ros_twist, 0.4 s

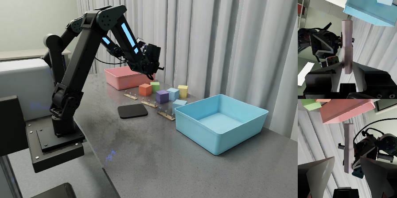R 471 3 249, 41 90 -14, -85 44 30, 46. L 490 40 271, 6 -100 -3, 94 7 -34, 22. Camera -80 -836 470, 52 76 -39, 82 -57 -1

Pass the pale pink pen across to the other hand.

right_twist: {linear: {x: 0.015, y: 0.036, z: -0.008}, angular: {x: 0.00, y: 0.00, z: 0.00}}
right_gripper: {position: 0.047}
left_twist: {linear: {x: 0.000, y: 0.000, z: 0.000}, angular: {x: 0.00, y: 0.00, z: 0.00}}
left_gripper: {position: 0.000}
